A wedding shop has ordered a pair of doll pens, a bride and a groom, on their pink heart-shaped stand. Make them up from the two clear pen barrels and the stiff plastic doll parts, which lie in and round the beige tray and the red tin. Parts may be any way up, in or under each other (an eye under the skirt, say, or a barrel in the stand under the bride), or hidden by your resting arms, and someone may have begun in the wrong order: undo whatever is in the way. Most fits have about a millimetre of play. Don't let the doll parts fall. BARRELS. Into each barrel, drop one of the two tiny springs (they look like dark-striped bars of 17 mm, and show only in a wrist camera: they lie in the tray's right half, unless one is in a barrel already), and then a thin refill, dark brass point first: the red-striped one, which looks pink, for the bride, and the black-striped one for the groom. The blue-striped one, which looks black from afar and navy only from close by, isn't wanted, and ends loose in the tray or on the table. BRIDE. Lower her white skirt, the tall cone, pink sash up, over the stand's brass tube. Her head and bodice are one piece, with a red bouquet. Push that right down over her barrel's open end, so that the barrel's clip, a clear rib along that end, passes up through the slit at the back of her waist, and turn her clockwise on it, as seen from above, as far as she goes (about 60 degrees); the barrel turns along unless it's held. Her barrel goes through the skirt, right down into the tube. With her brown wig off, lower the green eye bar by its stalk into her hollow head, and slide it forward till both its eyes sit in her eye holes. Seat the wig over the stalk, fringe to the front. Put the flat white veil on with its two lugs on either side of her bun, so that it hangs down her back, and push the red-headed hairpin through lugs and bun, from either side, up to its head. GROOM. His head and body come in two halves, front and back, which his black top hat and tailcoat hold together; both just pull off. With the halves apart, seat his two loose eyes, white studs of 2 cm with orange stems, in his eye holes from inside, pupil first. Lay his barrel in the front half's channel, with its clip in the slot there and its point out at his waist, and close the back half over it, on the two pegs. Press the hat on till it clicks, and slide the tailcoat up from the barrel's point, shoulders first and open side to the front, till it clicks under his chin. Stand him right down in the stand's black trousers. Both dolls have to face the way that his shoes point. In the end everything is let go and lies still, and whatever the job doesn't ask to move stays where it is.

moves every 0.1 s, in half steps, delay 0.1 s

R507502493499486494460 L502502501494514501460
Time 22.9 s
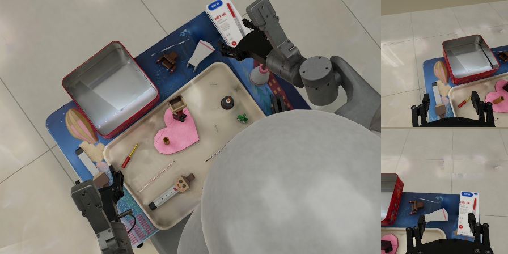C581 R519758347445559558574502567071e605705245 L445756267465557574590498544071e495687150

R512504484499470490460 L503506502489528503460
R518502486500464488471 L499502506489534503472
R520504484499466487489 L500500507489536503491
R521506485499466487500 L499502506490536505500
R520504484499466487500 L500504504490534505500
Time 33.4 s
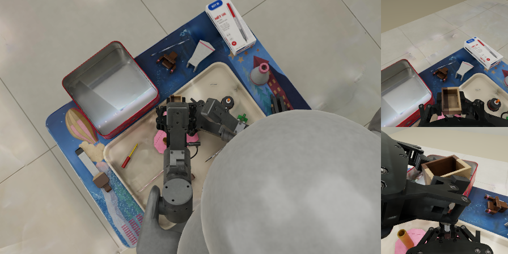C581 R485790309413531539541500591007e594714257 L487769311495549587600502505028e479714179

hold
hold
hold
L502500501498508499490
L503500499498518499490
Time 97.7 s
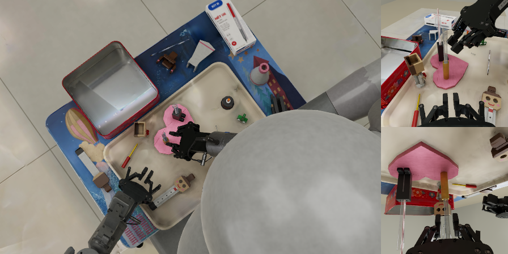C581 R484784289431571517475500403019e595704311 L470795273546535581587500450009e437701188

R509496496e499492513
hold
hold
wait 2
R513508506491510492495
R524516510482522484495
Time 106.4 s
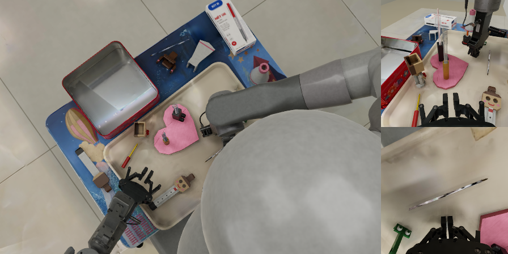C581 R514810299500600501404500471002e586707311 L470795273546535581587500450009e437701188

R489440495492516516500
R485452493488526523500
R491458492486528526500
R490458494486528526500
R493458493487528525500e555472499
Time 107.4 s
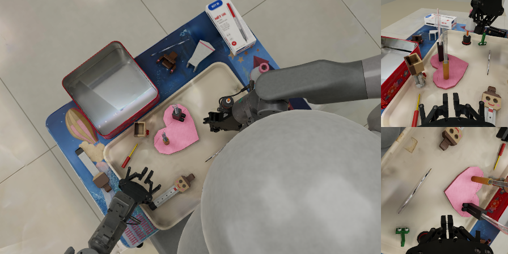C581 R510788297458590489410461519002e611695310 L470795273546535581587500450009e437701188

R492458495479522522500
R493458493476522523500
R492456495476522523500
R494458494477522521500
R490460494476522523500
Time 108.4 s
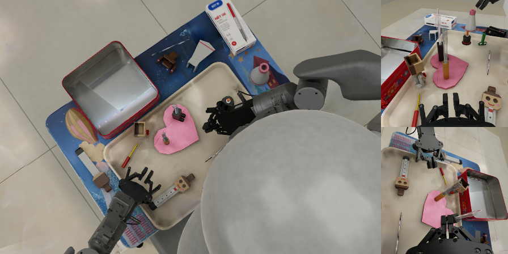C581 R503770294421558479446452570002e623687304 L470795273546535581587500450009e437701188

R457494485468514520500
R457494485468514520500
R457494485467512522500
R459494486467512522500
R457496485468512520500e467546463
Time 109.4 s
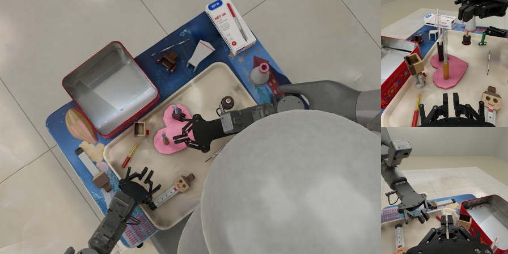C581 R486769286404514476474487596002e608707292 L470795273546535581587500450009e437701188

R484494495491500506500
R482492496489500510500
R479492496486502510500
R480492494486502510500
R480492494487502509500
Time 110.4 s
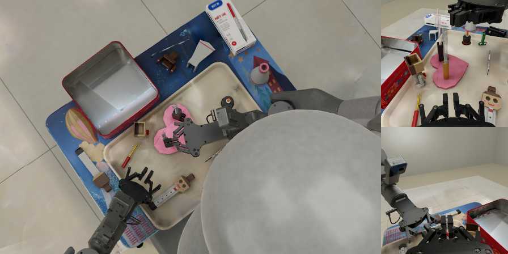C581 R480769285403502477477499597002e600712289 L470795273546535581587500450009e437701188

R496494500
R496496500
hold
hold
hold
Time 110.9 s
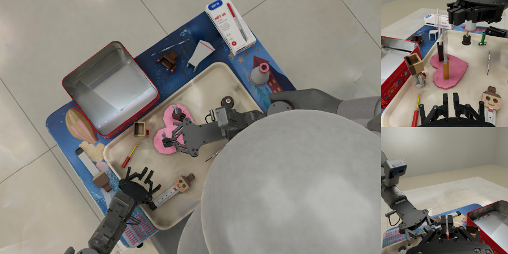C581 R480769284403501477477499597002e600712289 L470795273546535581587500450009e437701188

R499500509
R498500515499500502500
R496502518
R496504510
R498504511501500503500
R497504512
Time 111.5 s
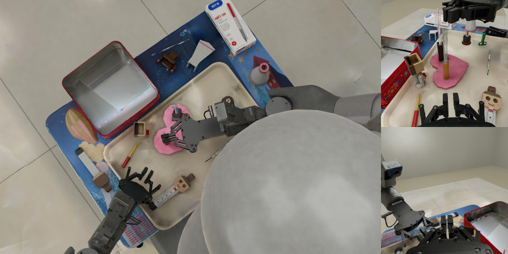C581 R479768287403500477477500597002e598712290 L470795273546535581587500450009e437701188

R495504516
R497502512
R499502509
hold
hold
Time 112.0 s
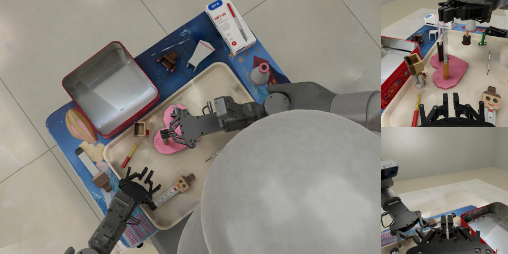C581 R478769290403499477477499597002e597713291 L470795273546535581587500450009e437701188

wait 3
R500502500
R500506500
R500506500
R500506500
R500506500
R500506500
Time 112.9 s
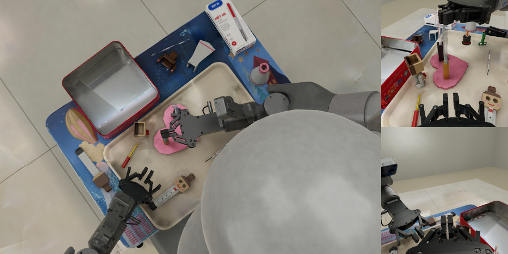C581 R479770290403499477477499597002e596713291 L470795273546535581587500450009e437701188

R501506498
R499506497
R499504497
hold
hold
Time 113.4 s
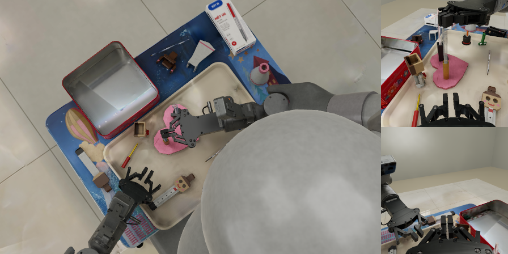C581 R478771290403499477477499597002e595713291 L470795273546535581587500450009e437701188

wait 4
R500500500499500502514
R500500500499500502507
hold
hold
hold
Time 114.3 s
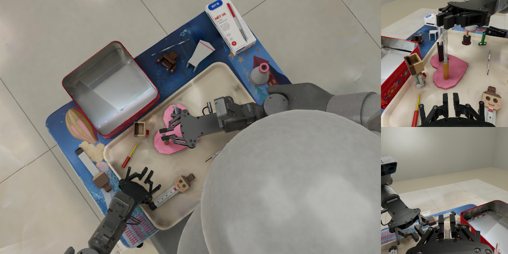C581 R478771290403498477477499597009e594713291 L470795273546535581587500450009e437701188

hold
hold
R511488502
R521474504
R531472507
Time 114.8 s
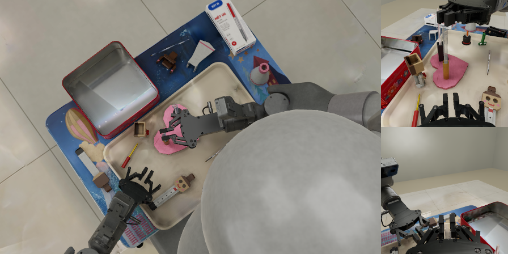C581 R479769290403498476476499597009e596713291 L470795273546535581587500450009e437701188

R530472509
R519484507
R507496504
hold
hold
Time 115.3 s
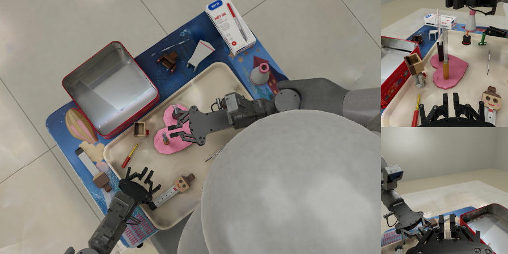C581 R484765291403498477477499597009e602710292 L470795273546535581587500450009e437701187

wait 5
R504504500511498497500 L527498486500490500500
R507508500521496497500 L552496474500482500500
R510508499524496496500 L568494460499480497500
R507504500515498498500 L543496473501486498500
R507504500515498498500 L543498473501486498500
R507506500521496497500 L550494472500478500500
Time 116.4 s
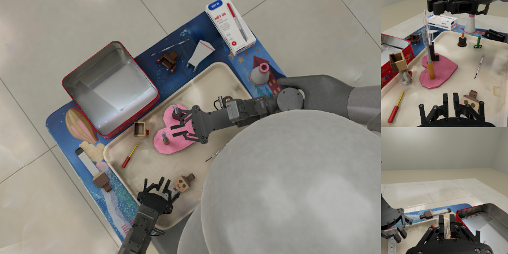C581 R485767291403505475474485595009e605708293 L481794267535534587593501463009e441701181

R507506500522496495500 L568494463499478497500
R506504499515496498500 L545496477499486497500
R508506498520496498500 L517500492498494499500
R512510500534494495500
R514510500536494495500
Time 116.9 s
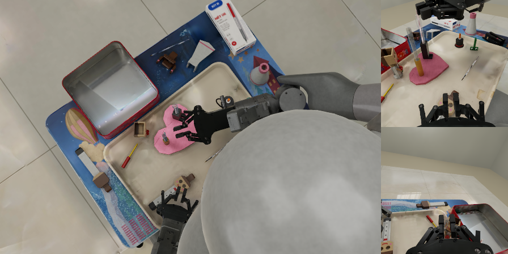C581 R487769291405514473470466589009e608706293 L491794262524534591597500474009e447702176

R514510500536494495500
R513512499536494495500
R513510499536494495500
R513510499535494493500
R514510500535492493500
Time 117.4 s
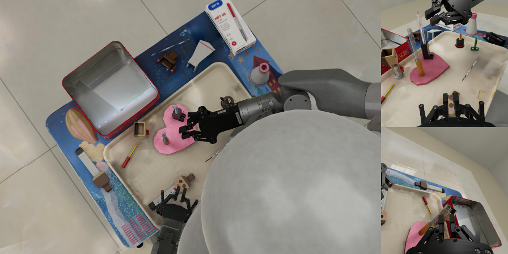C581 R491772291407528475463440571009e613703293 L491794262524534591597500474009e447702176

R514510500536490495500
R513510499536490495500
R514510497535486493500
R515510495532482494500
R514512497530480493500
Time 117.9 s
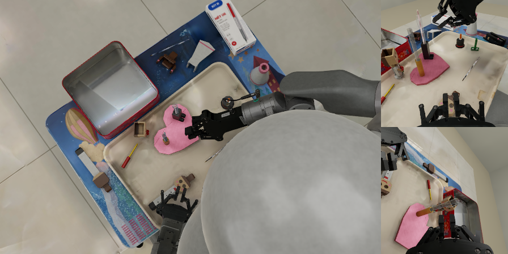C581 R494775291412541477453423543009e616699295 L491794262524534591597500475009e447702176

R513512499533480492500
R512510500533480492500e506492506
R511510497530480493500e504494505
R512510500532482494500
R513512499533482492500
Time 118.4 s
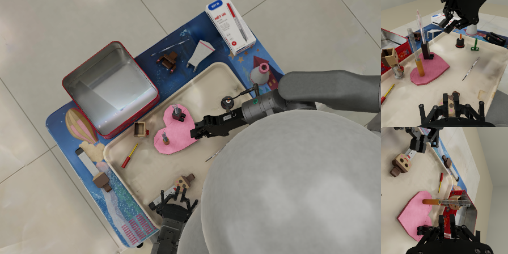C581 R498778291419554477443419510009e617697297 L491794262524534591597500475009e447702176

R514512497531480491500
R513510499530480493500
R512510500532480494500
R511512497533478492500
R511512497529476492500
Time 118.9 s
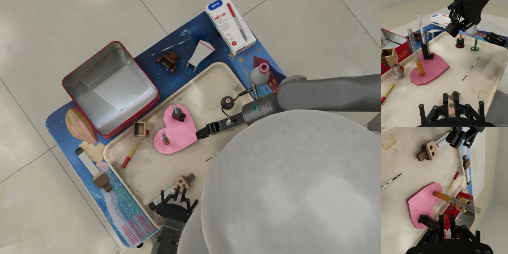C581 R501782291427566481438425475009e618695300 L491794262524534591597500475009e447702176

R513510499529476492500
R514510500527474491500
R512510496522472490500
R511510502522470490500
R512510500524470492500
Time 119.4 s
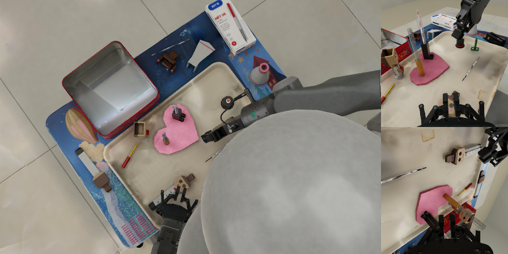C581 R505785291438576482443440444009e617694304 L491794262524534591597500475009e447702176

R512512503524470492500
R513512499522470490500
R511510502524470489500
R510510499522470490500
R508510498523470493500
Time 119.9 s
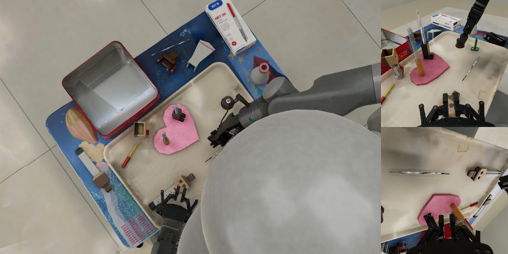C581 R509788291450585484457460419009e613695308 L491794262524534591597500475009e447702176

R511510497522470490500
R509510496521470489500
R507510500522470490500
R508510498518468490500
R508508498515466491500
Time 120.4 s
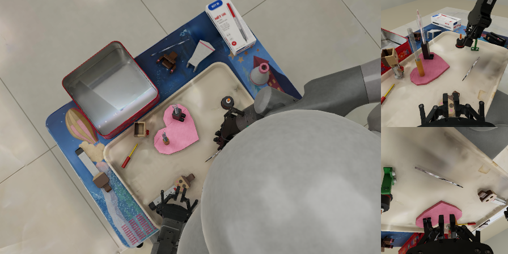C581 R513791291462592489479480404009e609696311 L491794262524534591597500475009e447702176

R508510503514466490500
R512512500513464487500
R509512501513464487500
R508512503510466488500
R510510504510464488500
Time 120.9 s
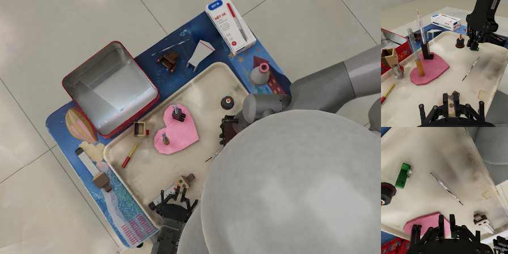C581 R516794290476597490509492401009e601696317 L491794262524534591597500475009e447702176

R510510506512464489500e443482549
R510512504512464489500e436478550
R508510510515464488500
R509510508513464487500
R510512504512464489500e428480535
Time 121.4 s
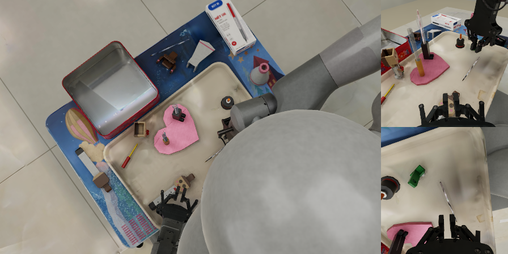C581 R520797290490599494540498408009e588693326 L491794262524534591597500475009e447702176

R508520505512466489500e420478533
R508526510512466489500
R504516509509480494500
R500514507504492498500
R499520506e466490509
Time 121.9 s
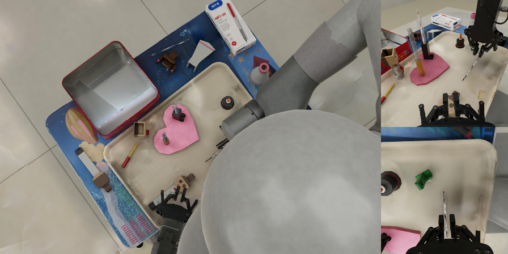C581 R522802290499600499560500420009e574690331 L491794262524534591597500475009e447702176

R498520503e460486511
R496514510
R499514506
R498514503
R499512502e472492504
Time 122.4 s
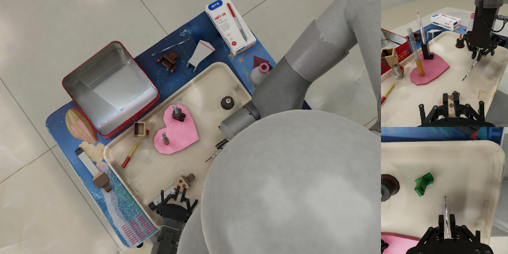C581 R522806291499600500560500420009e568689332 L491794262524534591597500475009e447702176

R500512500e469490504
R496508510
R499504506
hold
hold
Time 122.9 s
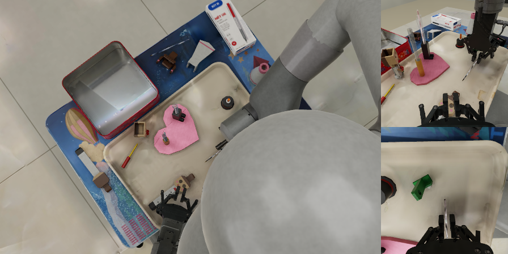C581 R522808291500600500561500421009e565688332 L491794262524534591597500475009e447702176

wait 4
R500506500
R500512500
R500514496
R501512494
R502508497
R502506497
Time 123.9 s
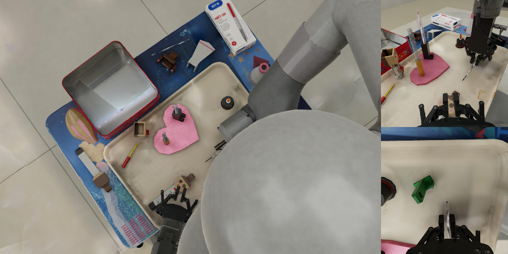C581 R522810291499600500561500421009e563689331 L491794262524534591597500475009e447702176

R502506497e488498500
R502504497e490498501
hold
hold
hold
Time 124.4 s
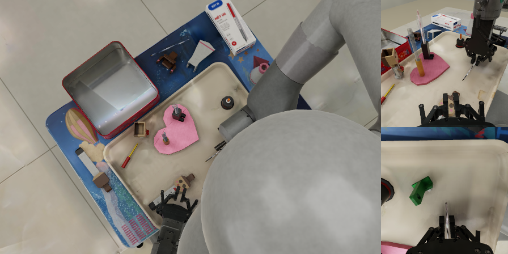C581 R522811291500600500561500421007e562689331 L491794262524534591597500475009e447702176

hold
R500504500
R500504500
R500504500
R500504500
R500504500
R500504500502500501495
R500504500502500501495
hold
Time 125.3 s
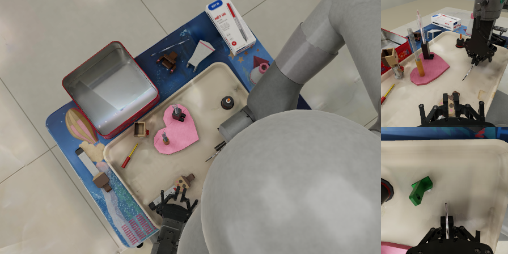C581 R522811291499600500561500421002e562689331 L491794262524534591597500475009e447702176

hold
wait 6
R500474500499504502500
R500446500498508503500
R497446501493520507500
R493460500491530511500
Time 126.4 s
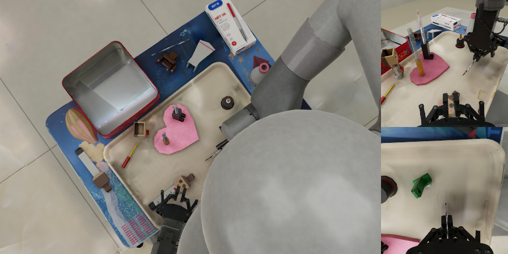C581 R522805291498600499557501418001e567687333 L491794262524534591597500475009e447702176

R496468500492536514500
R496468495492536514500
R499468494490536512500e556488502
R497468498489534514500e552486500
R497470501490534512500
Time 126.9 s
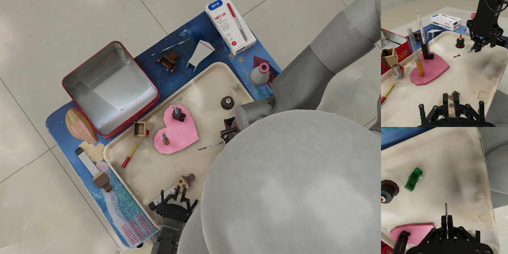C581 R520797290484599494529499404001e582684334 L491794262524534591597500475009e447702176

R498470499491536511500
R498468496490534512500
R497468498489534514500
R498468499486534510500
R499468497485534509500
